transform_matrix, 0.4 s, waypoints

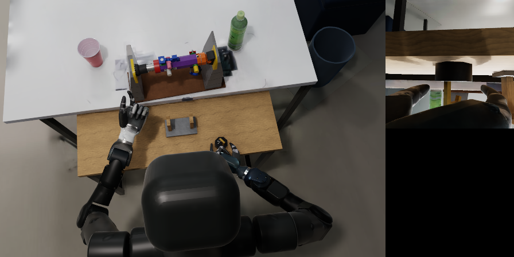R 348 -154 -15, 86 -9 -50, 9 100 -2, 68, tips -20 85 159, -24 169 172, -25 101 110, -42 106 103, -57 111 98. L 490 177 235, 54 0 84, 79 -34 -51, 25, tips 7 95 164, 4 135 179, 26 102 112, 42 102 104, 58 110 101. Camera 7 -12 1219, 32 -2 -95, -11 -99 -1
right matrix: -0.499 0.087 0.863 0.348 0.025 0.996 -0.086 -0.154 -0.867 -0.021 -0.499 -0.015; gripper: 0.068; thumb: -0.020 0.085 0.159; index: -0.024 0.169 0.172; middle: -0.025 0.101 0.110; ring: -0.042 0.106 0.103; little: -0.057 0.111 0.098
left matrix: -0.288 0.790 0.541 0.490 -0.940 -0.341 -0.002 0.177 0.183 -0.509 0.841 0.235; gripper: 0.025; thumb: 0.007 0.095 0.164; index: 0.004 0.135 0.179; middle: 0.026 0.102 0.112; ring: 0.042 0.102 0.104; little: 0.058 0.110 0.101

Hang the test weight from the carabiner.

right matrix: -0.497 0.085 0.864 0.346 0.026 0.996 -0.083 -0.151 -0.868 -0.018 -0.497 -0.015; gripper: 0.073; thumb: -0.020 0.086 0.159
left matrix: -0.272 0.820 0.503 0.470 -0.955 -0.296 -0.032 0.188 0.123 -0.489 0.863 0.244; gripper: 0.032
